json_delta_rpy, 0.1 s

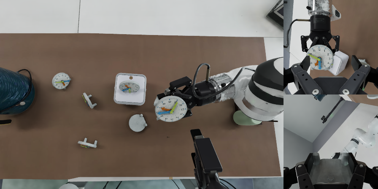R 489 -60 342, -30 96 1, -74 -22 -64, 69. L 396 -130 417, 65 -5 -75, -74 -22 -63, 88. Camera 467 7 765, 14 -1 -99, 0 -100 1

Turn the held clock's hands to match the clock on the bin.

{"right": {"grip": 0.54}}
